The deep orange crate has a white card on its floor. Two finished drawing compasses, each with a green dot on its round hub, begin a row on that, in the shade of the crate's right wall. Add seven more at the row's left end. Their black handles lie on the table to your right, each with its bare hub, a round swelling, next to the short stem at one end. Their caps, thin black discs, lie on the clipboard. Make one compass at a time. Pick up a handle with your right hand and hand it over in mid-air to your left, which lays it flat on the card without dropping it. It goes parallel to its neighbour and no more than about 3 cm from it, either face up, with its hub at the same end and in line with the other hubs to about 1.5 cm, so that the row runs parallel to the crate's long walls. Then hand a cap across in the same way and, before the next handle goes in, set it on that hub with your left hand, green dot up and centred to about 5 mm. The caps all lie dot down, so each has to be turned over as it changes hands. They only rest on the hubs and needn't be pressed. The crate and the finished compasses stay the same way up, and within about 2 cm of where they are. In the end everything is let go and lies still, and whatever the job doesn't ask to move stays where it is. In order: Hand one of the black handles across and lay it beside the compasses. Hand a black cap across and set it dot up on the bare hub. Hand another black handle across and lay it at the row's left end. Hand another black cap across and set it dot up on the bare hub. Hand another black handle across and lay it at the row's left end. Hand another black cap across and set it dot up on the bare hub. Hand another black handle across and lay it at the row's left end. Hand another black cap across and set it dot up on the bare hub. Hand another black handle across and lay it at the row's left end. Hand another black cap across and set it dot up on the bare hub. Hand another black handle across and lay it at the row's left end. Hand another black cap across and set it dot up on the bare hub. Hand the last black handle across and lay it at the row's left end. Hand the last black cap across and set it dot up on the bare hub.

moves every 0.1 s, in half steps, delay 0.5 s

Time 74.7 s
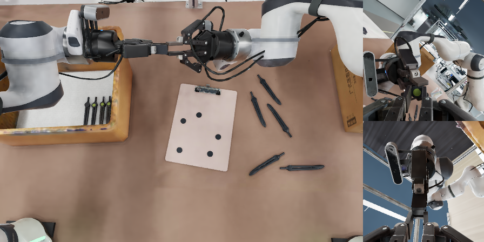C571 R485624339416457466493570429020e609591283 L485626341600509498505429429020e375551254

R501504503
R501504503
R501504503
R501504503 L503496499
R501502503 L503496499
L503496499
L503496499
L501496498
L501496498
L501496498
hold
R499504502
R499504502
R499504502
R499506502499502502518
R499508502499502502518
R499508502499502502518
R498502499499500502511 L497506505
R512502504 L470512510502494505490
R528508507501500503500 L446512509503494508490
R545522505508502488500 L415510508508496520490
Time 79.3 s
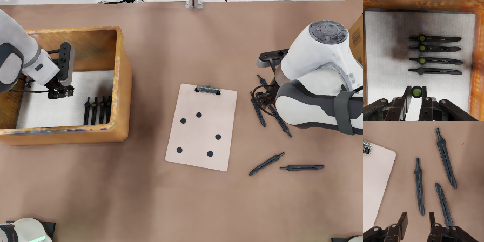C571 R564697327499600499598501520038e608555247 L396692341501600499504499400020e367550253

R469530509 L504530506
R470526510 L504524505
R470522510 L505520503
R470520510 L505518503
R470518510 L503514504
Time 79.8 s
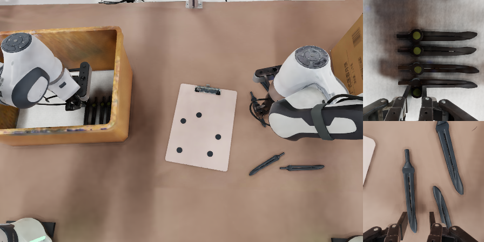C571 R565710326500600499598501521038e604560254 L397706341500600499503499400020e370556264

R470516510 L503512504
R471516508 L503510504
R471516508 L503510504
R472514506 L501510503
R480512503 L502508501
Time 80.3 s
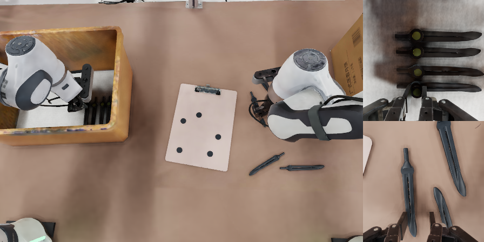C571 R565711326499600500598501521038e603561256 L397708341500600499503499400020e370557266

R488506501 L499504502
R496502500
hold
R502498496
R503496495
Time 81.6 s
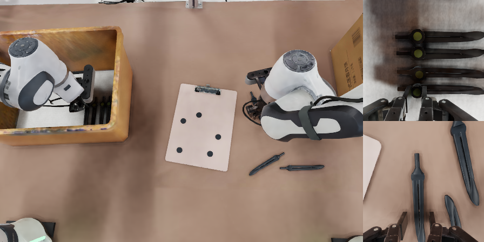C571 R561714328500600500597500523038e601563258 L397710342500600500502500400020e371558267

R502496496
R502496496
R502496496
R502496496
hold
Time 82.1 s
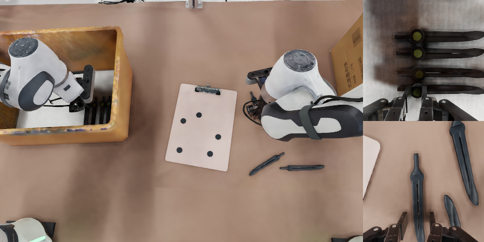C571 R561714328500600500597500523038e602563258 L397710342500600500501500400020e371558267

hold
hold
hold
hold
hold
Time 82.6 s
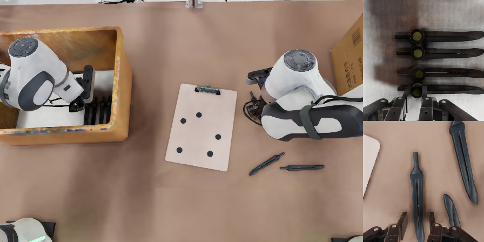C571 R561713327500600499597500523038e602563258 L397710342500600500501500400020e371558267

R499502502500500500462 L499498497498500499514
R499502502500500500462 L499498497498500499513
R499504502500500500465 L499498497498500499513
R499504502500500500475 L502500496498500499505
R499504502500500500484 L505500496
R499504502500500500488 L505500496
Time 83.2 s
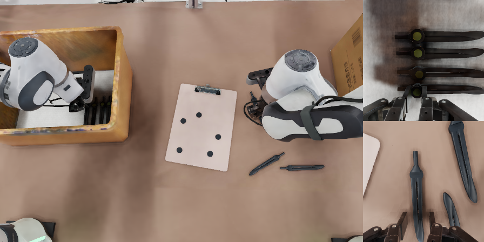C571 R561713327500600499597500523030e602563257 L397710342500600500501500400024e371558267

R499482502500500500488 L505478496
R499460502500500500488 L504456497
R495412502501500503490 L503420499
R489370504502500505490 L500390500
R471332503500502518490 L500352500501498498523
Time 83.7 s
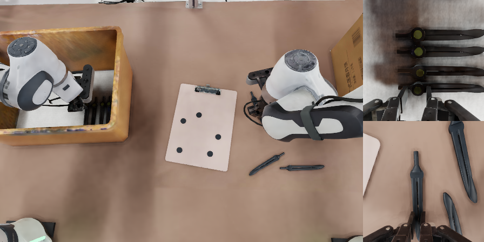C571 R561713327500600499597500523012e602562256 L397710342500600500501500400033e371557266

R454312501501504530490 L498324499502496496523
R428314501499506547490 L496306498501488489520
R408324500499508560490 L495300497502482483510
R384348504499508573490 L492300498500478478500
R368368509499508582490 L489304499499476475500
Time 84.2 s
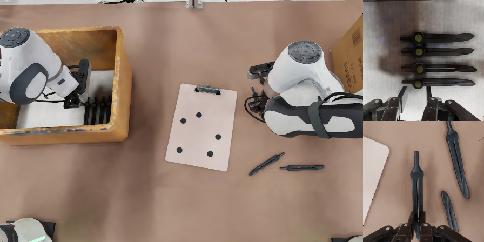C571 R560700329498600500598502522012e606557250 L397697342500600499502499400036e369553257

R358384515498508589490 L501308503495468470500
R351394523496510592490 L511310505493462465500
R348394530495510594490 L541330512485452454500
R346394538494510596490 L568348517478440446500
R345396544494508596490 L595394521469436442500
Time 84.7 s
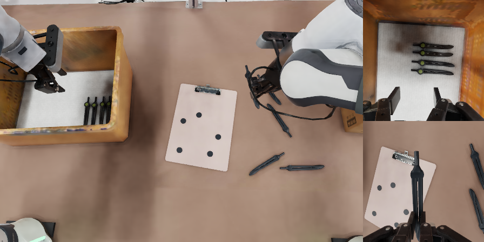C571 R539664329455590501589544515012e613549236 L397655341513599499514497401055e364545234

R344400551494508596490 L613432524463434441500
R354412554492508590490 L626472526455436439500
R365420554493508584490 L636498529448438440500
R387438555493508571490 L640518529441442441500
R406450553494506560490 L642530530438444441500
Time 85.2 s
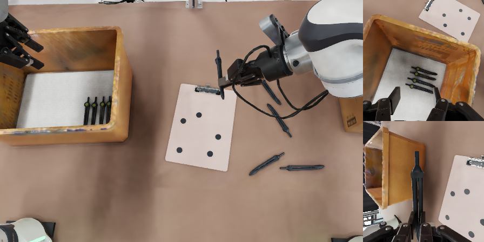C571 R513645328415553500553584507012e613549237 L407625340542591499536482408055e361544224

R432466550495506545490 L643534532432448443500
R453478548497506532490 L640536533430452444500
R473492545498508521490 L640538533426460447500
R485498537500508513490 L640540533423466448500
R492504534500508509490 L635540530425476453500
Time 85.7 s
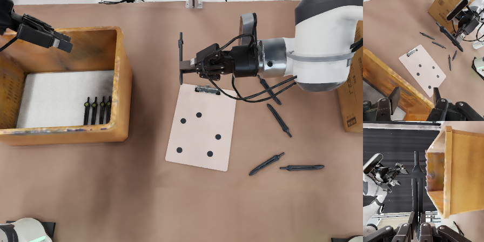C571 R488627330400503499503600501012e610555249 L437619340581558495543434438055e363544231

R495506531499508506490 L629540528429484455500
R496506529500508504490 L613536529446490470500
R496508529500508504490 L602536529461494485500
R496510525499506502490 L580532527475496496500
R496510516 L565530526483496503500
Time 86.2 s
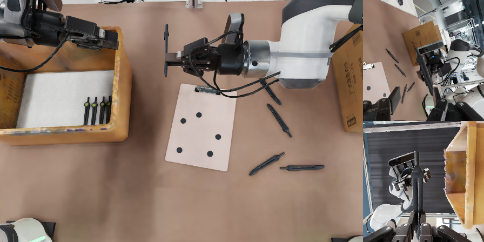C571 R484624332400493499493600500012e608559255 L465620342598520496518404479055e367547244

R497508510 L547532526486496506500
R497504505 L538536526487494509500
L527538527488494510500
L518540527488494510500
L511540526488494510500
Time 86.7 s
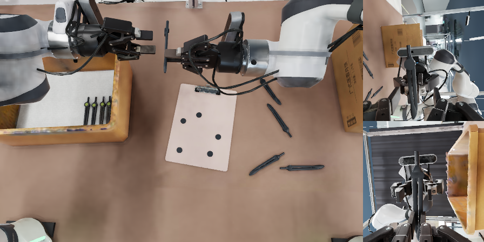C571 R484625336400491502491600500012e608560256 L481621342600505495505400494055e372551253

L510540525488494510500
R500500496 L509538522488494510500
R500500496 L509538522488494510500
R500500496 L508532520491496509500
L506524514493496505500
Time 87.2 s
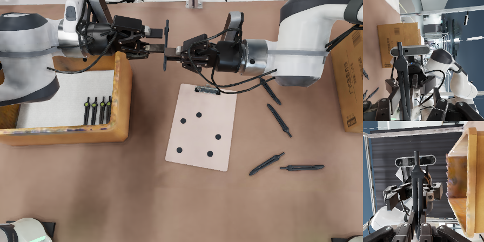C571 R484625337400491503491600500012e607561257 L484620342600504495504400495055e373552255

R503498499 L503512508
R503498499 L498504504
R504498497 L496498500
R504498497 L496496500
L496496498
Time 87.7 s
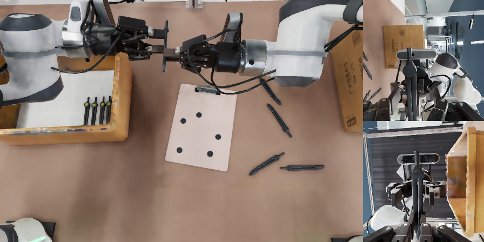C571 R483626336400492503491600500012e607561257 L486625345600508497508400500055e374553257

R504500497 L497498496
R504502497 L497498496
R504504497 L497498496
R504504497 L497498496
R502502496 L497496496
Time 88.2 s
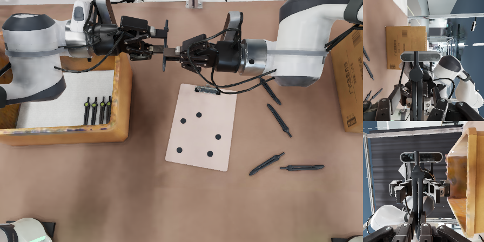C571 R483625336400492503492600500012e607561257 L486625346600508498508400501055e375553258

L498496495
L498498495
L497500496
L497502496
L497502496
L497502496
L497500496
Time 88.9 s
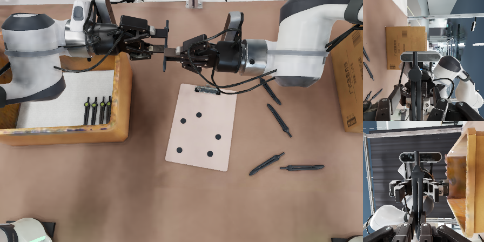C571 R483625336400492503492600500012e607560257 L486625345600508498508400500055e375553257

hold
hold
hold
hold
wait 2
L500500500500500500460
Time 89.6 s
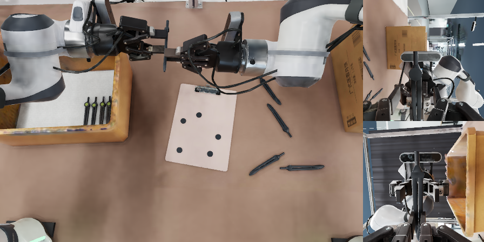C571 R483625336400492503492600500012e607560256 L485625345600509498509400500055e375553257

L500500500500502500460
L500500500500502500460
L500500500500502500460
L500500500500502500468
L500500500500502500478
L502498501500502500487
L502500501500502500488
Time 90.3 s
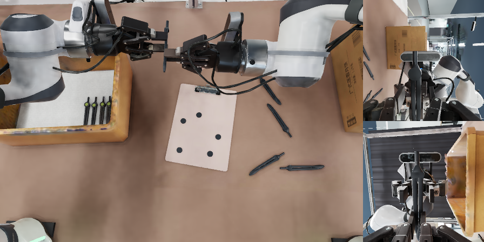C571 R483625336400492503492600500012e607560256 L485625345600509498509400500032e375553257

L502500501500502500488
hold
hold
hold
hold
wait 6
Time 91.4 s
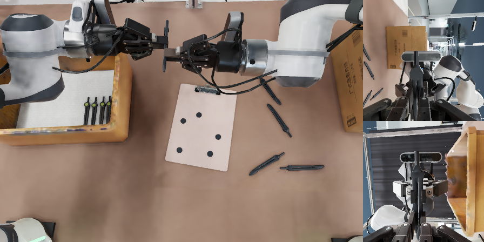C571 R483625336400492503492600500012e607560256 L485625345600509497509400500013e375553257

hold
hold
hold
R500502500499500502526
R500502500499500502526
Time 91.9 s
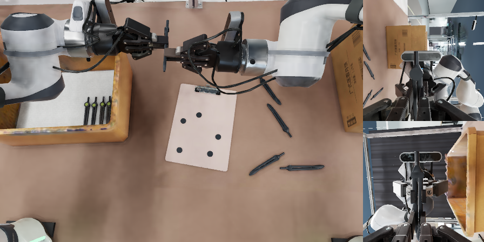C571 R483625336400492503492600500012e607560256 L485625345600509497509400500013e375553257

R500502500499500502525
R499500502501500503517
R516500499502500501508 L475502501
R534500499 L452500502503498504490
R542512497498496490510 L423498497502498514490
R547524495492492480510 L399496487501498525490
R542538488487486464507 L365490474501498541490
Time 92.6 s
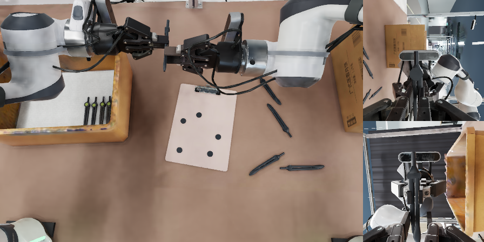C571 R484626336400492503492600499038e608560256 L485625345600508496508400501013e374553257

R534548486482482452500 L339484463501496555490
R526560489477482439500 L314484459502494566490
R521564495474482433500 L303482456504492572490
R516570499471484429500 L299484454504492572490
R513576502470486426500 L299486454506492572490
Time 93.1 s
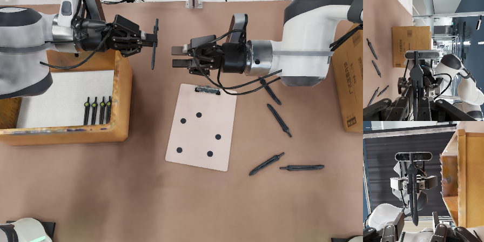C571 R488631336400499499499600496048e608560257 L474626347598518495518402500013e371551253

R511582505467492427500 L303492456506492572490
R511586510467498429500 L306494453504494572490
R510592512464506430500 L313516452501496572490
R512594513462512429500 L317538454501496572490
R513592509462520429500 L346584460501498568490
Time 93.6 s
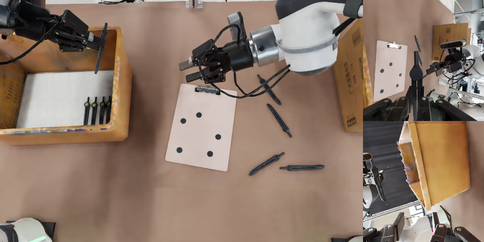C571 R495646331411541479545587479047e606560256 L434623342577564496564423499013e363545233

R516588504462526429500 L373622462502498562490
R518586500464532430500 L422660472502500548490
R521586499467536429500 L456682480502500539490
R518604500472534436500 L485696486502502530490
R514624503478530442500 L499700493503502524490
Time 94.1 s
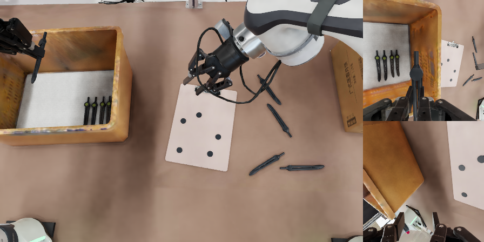C571 R499662329433568469574555461047e601564258 L400627337542591498591458501013e361544222

R507636508485520459500 L506702496504502522490
R501638512491512473500 L507700499503502520490
R495622518496506487500 L507690499503502520490
R494606526501504494500 L508680502503502517490
R491584527504504497500 L510654503503502513490
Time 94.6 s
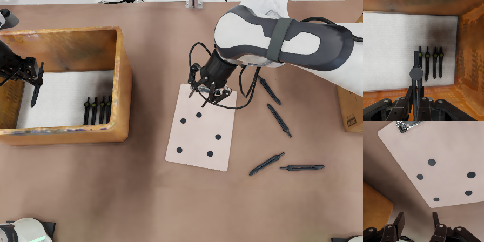C571 R504683326461584463577508437047e591572262 L389663334514599498599486503013e363545229

R487566525 L513632502503502508490
R486546522 L513600502
R486532520 L511578505
R485520517505498503500 L510550507
R486516515505498503500 L510532507
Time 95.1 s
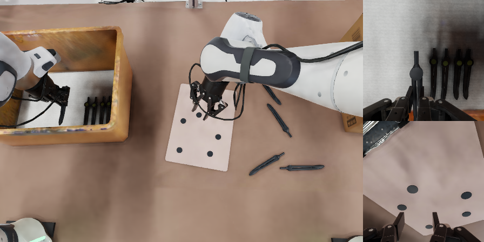C571 R505704325467586460575498434047e586582267 L388694333501600499600499503013e365548248

R486512515505498503500 L510520507
R486512515505498503500 L511514505
R486510515507498504500 L509510505
R486508515507498504500 L509508505
R485506512507498504500 L509504505
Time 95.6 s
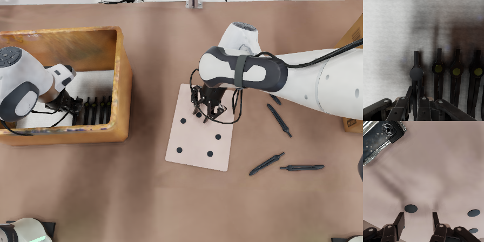C571 R506711325468586460574497433047e584586269 L389709332500600498600500503013e365554262

R485504512504498505500 L507502504
R486504511504498505500 L507502504
R488504510 L507502504
R492502507 L506502501
R495502504 L505500498
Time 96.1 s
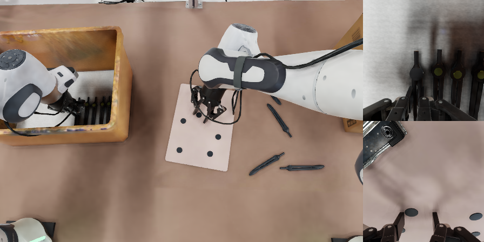C571 R506712326468586461574497433047e584587269 L389711333500600498600501503013e365555264

hold
hold
L497500496
L497500496
L497500496
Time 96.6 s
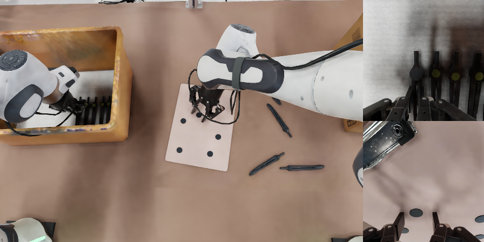C571 R504713327467587463575500433047e583588270 L391712333500600500600500502013e366556265

hold
hold
hold
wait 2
R500502500500500500460 L500498500500502500514
R500504500500500500460 L500496500500502500509
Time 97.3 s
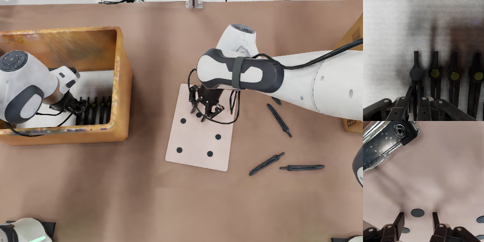C571 R504713327467586462575500433047e583588270 L391712333500600500600500502013e366556265

R501504498500500500460 L500496500500500500508
R502506496501500498465
R502504496501498498474
R501504494501498498480
R501482494501498498480 L500474500
R501460494501498498480 L500454500
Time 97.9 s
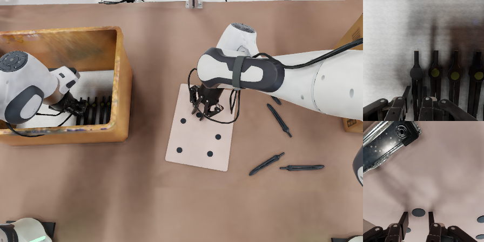C571 R504712328466586462574500433025e584588270 L391712333500600500600500502021e366556265

R500414496500498500490 L499418497
R500370496500500504490 L498390490
R497324492500500513490 L497350487495502497500
R499294488497502523490 L497320485496504495500
R499286484496506543490 L496300482496508489535
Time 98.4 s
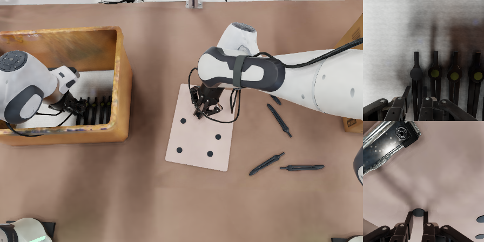C571 R504712328466586463574500433020e584587269 L391710334500600501600500502021e366554261

R499288479495510558490 L497292485497512483535
R501316476495512572490 L497292485497516476532
R502344474494514578490 L498294486497518471522
R498370474494512582490 L512300490498520463513
R492384476496510583490 L525302495499524457500
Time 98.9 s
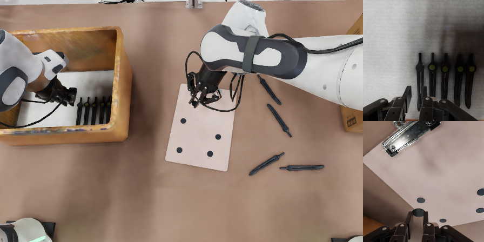C571 R498682333451580466571515431020e592577266 L390681335501600501600499501029e365547241

R485390481497504586490 L566318502502532443500
R480390487499498589490 L602332507505540433500
R474390498505494592490 L648376513510546422500
R469394509507492596490 L680414517516548416500
R467404517508492590490 L698458520521546414500
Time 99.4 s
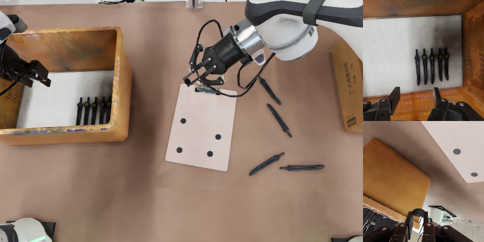C571 R495656335416546471550543425020e603568264 L389647334516599502598484493056e362544221

R464410522508492585490 L705486526523544415500
R469424520506492572490 L704506532529536416500
R473432518504494563490 L703518538533530418500
R482448513501494546490 L700522539537524418500
R487458507501496534490 L696522542541518420500
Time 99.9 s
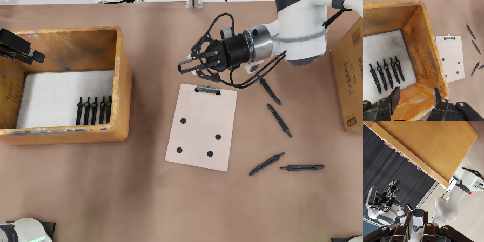C571 R490636336405494471518566427020e609574271 L413622334560580501576444468056e360544217

R495468502499496520490 L683520542539512428500
R497476496499496511490 L673514539536510433500
R501480494499494506490 L649506538526506453500
R500482491500494504490 L627502538516502468500
R501486489500494504490 L597498534510500480500
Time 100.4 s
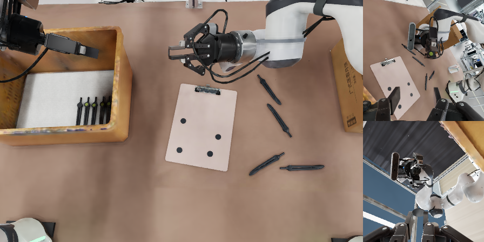C571 R486627339413462469494571429020e609588281 L451623336592538497530424442056e363545233

R500488487498494504490 L578492528506500488500
R499492488 L558494527505498491500
R497496492 L547498526504496493500
R498498495 L536502525503496495500
R497500496 L528504525502496496500
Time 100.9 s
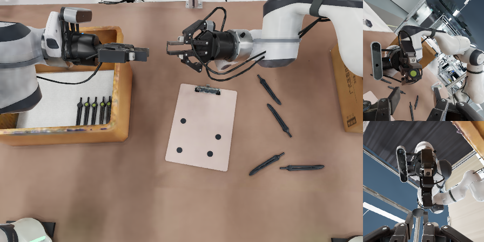C571 R486625340415458469491571430020e609591283 L478626338599512496506428431056e372549249

L523504525502496496500
L519504525502494496500
L520504523502494496500
L518504522502494496500
L518506518
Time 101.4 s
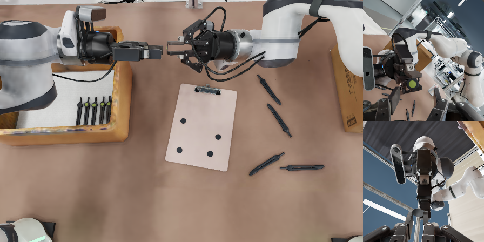C571 R486624339416456468491570429020e609591283 L483625338599510495503429430056e374550252

L512506513
L507502508
L500500504
hold
L496496498
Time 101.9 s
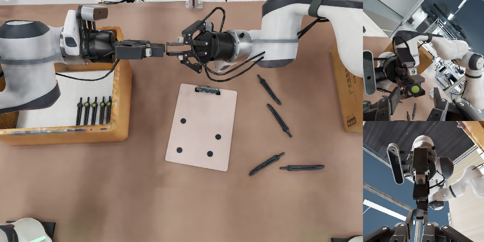C571 R485624339416456467492570429020e608591283 L485625340600509497504429430056e375551253

L496498498
L496498498
L496498498
L496498498
L496498498
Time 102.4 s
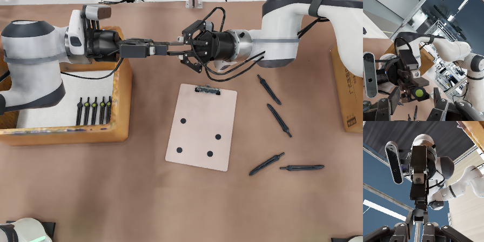C571 R485624339416457467492570429020e608591283 L486626341600508497504429429056e375552255

L496498498
L496498498
L497498496
L497498496
L497498496
L497500496
L497500496
L497502496
L497502496
L496502498499500502460
L498500499499500502460
L498500499500500500460
L500500500500502500460
L500500500500502500468
L500502500500502500477
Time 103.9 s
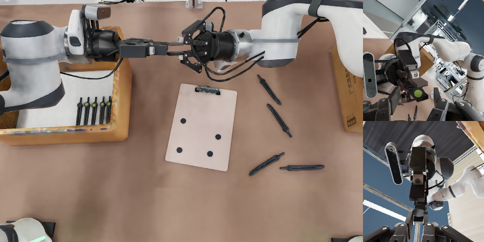C571 R485624339416457467492570429020e608591282 L486626341600509498504429429047e375552254

L499502502500500500480
L499502502500500500480
L499502502500500500480
hold
R499500497500500500518
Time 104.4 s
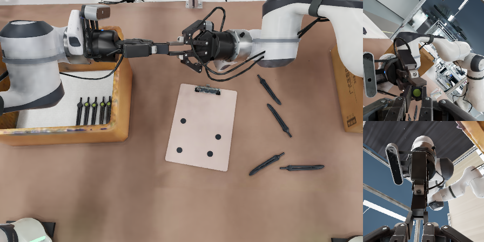C571 R486624339416457467492570429020e608591282 L486625341600509498504430429020e375551254

R499500497500500500518
R499500497500500500518
R500500500500500500511
R518512505 L480500499
R537522512499502497500 L458498499501502503490
R554536500498504486500 L429496498507504513490
R566546484496504473500 L407488493511504522490
